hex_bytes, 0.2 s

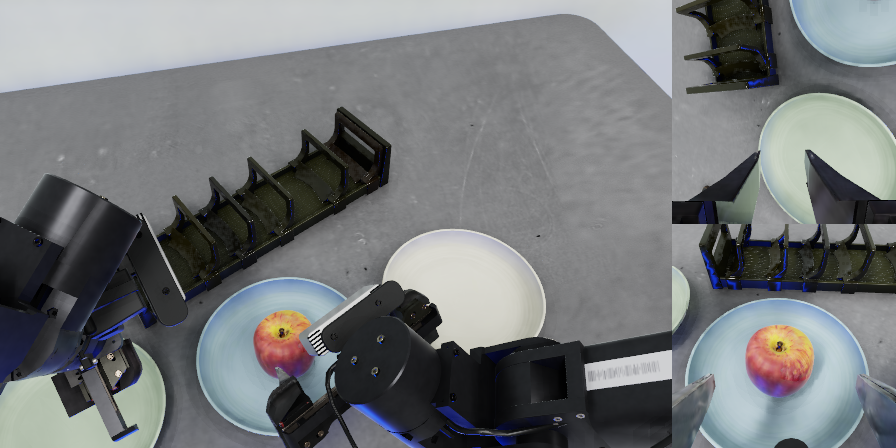R -13 500 267, -52 58 63, 76 -1 65, 90. L -206 441 250, -13 86 49, 47 49 -74, 28. Camera 617, 0 76 65, 100 0 0

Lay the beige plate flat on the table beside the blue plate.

done
